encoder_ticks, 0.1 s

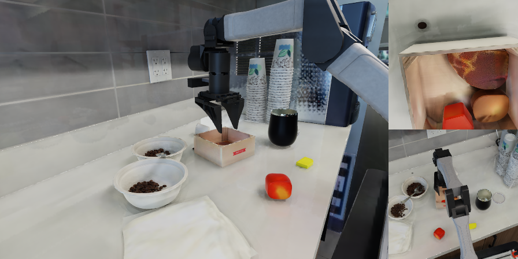R joints 0 140 137 -85 1 15, 436 5 98, 4 -2 -100, -27 -96 1, 52. Camera 103 481 280, 66 -68 -31, -72 -69 -4
2043,3636,3602,1085,2060,2222,52

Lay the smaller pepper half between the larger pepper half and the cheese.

2043,3636,3602,1085,2060,2222,52
